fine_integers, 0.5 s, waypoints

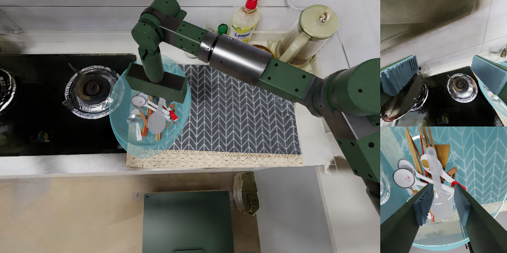R 484 81 112, 0 0 -100, -32 -95 0, 32. L 458 377 419, 93 2 -36, -10 -95 -31, 86. Camera 226 19 682, 29 -4 -96, -3 -100 3
48388,8121,11183,30990,-5036,-53,3232,45796,37666,41902,-24067,3831,-16456,8597

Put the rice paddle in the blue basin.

45252,-576,19244,31025,-5114,-100,3250,45826,37686,41905,-24063,3833,-16461,8595
